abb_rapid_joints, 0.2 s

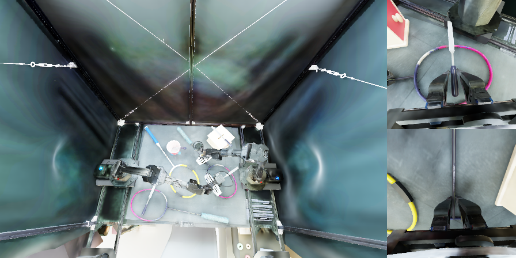R joints -17 15 28 -6 42 39, 113 -117 13, 8 6 -99, 63 -77 0, 7. L joints -13 57 -40 50 45 -75, -41 -221 43, 40 -64 -65, -83 -55 3, 16. Camera -234 -14 1242, 45 -1 -89, 2 -100 2
T_ROB_R: MoveAbsJ [-16.9,15.0,27.7,-5.7,41.5,38.8], vmax, fine, tool0;
T_ROB_R: g_MoveTo 6.9;
T_ROB_L: MoveAbsJ [-12.6,56.8,-39.6,50.0,44.9,-75.3], vmax, fine, tool0;
T_ROB_L: g_MoveTo 15.5;

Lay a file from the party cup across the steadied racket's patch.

T_ROB_R: g_MoveTo 0.0;
T_ROB_L: MoveAbsJ [-12.2,59.0,-39.8,50.3,44.3,-75.6], vmax, fine, tool0;
T_ROB_L: g_MoveTo 0.0;
